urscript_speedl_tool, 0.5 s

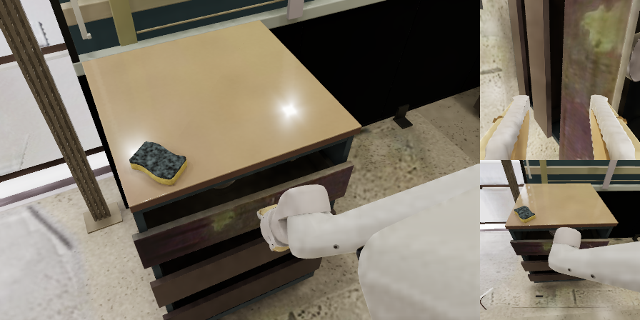R 60 802 504, -23 85 48, -36 -53 77, 67. Camera 939, 0 74 67, 100 0 0

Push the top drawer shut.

speedl(in_tool([-0.019, -0.051, -0.111, -0.01, 0.00, 0.00]), a=5)
rq_move(69)
